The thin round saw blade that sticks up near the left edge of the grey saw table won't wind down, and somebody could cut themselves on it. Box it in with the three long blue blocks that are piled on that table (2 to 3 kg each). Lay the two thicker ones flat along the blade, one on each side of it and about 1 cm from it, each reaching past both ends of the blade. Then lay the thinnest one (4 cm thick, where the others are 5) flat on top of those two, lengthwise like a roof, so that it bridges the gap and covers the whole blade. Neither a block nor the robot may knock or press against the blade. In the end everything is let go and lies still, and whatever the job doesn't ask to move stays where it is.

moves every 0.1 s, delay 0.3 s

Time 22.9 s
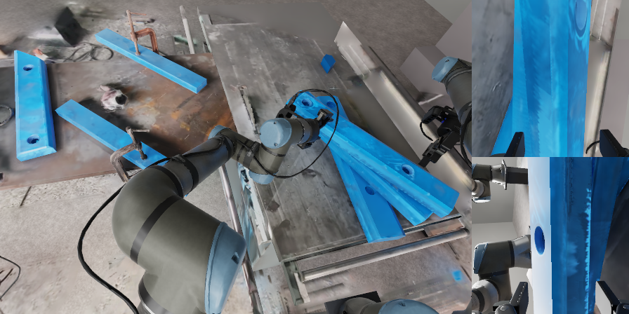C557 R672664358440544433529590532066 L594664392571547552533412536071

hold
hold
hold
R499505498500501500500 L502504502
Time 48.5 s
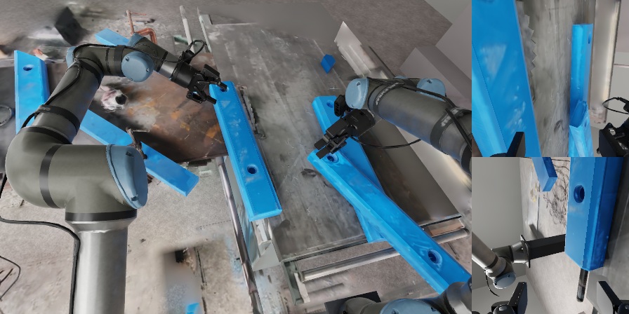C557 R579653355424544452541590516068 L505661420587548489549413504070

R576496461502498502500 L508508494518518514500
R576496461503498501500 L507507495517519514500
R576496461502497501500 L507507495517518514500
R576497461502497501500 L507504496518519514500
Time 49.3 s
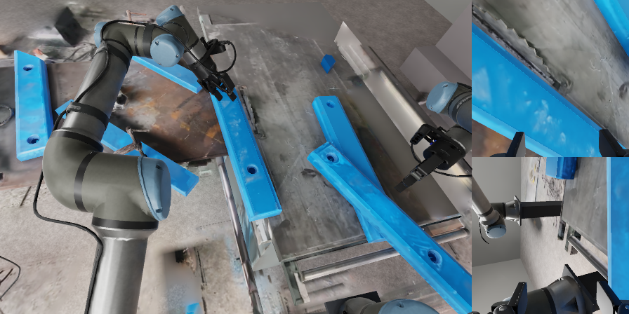C557 R634651327426544448537590523068 L510663416557581485562445444070

R563519450 L506503495518519514500
R557528445 L506502496519518514500
R556530444 L507502496519519514500
R538543453 L507502496518518514500
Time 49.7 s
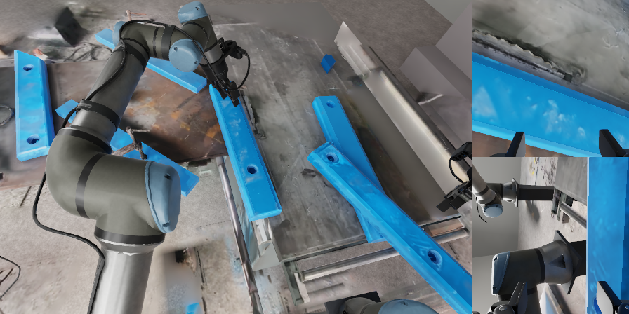C557 R660652312427544448536590525068 L513664415540592494553472420070

R522556464 L507501496518519514500
R503549481 L505501497513513511500
R499533490 L503501498509509507500
R497513498 L501501499503503503500
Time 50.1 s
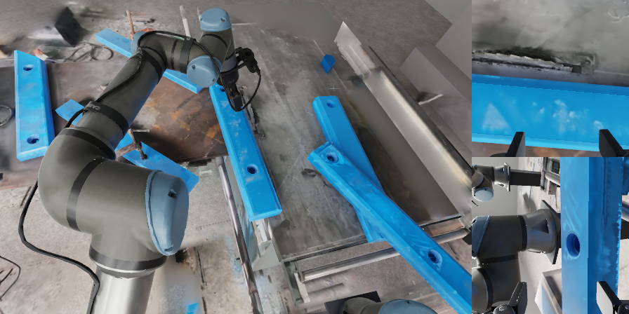C557 R677665293427544448536590526068 L515665413524597509535500406070

R499507499
hold
hold
hold
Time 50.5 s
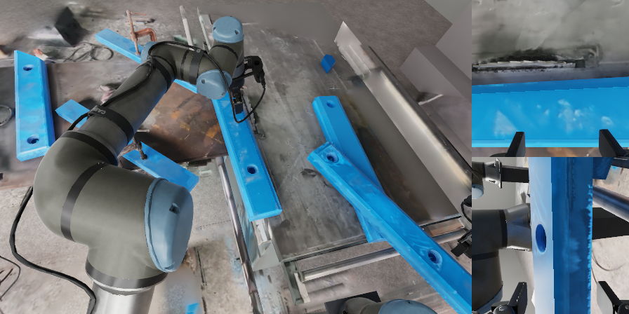C557 R677676289427544448536590525068 L517665413517597517525512404070

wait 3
L495506498499500499517
L491511496498500499517
L481521491496501499516
L474525488495501499500
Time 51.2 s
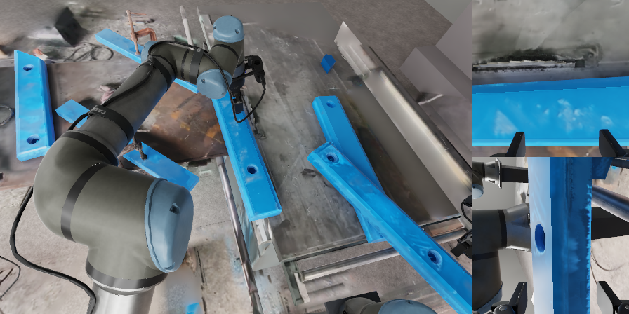C557 R677676290427544448536590525068 L516665413517597517525512404071

L469532485494501498500
L469532485494500498500
L474533487495500498500
L479534490496500498500
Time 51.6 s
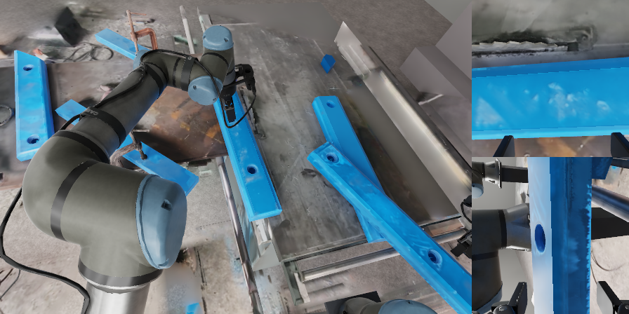C557 R677676289427544448536590525068 L510673409518598511524507403087

L493539496
L503544500
L507537501
L505524500
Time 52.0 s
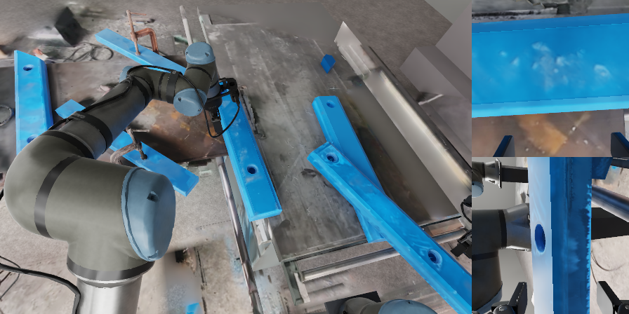C557 R677676289427544448536590525068 L501686404520598505524500403087

L505510501
L508506502
L509502503
L509501502
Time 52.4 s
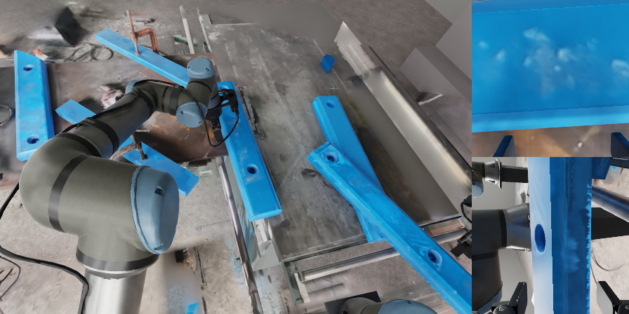C557 R677676289427544448536590525068 L502697405521598505524500403087

L510501502
L513501502
L514501502
L513501502
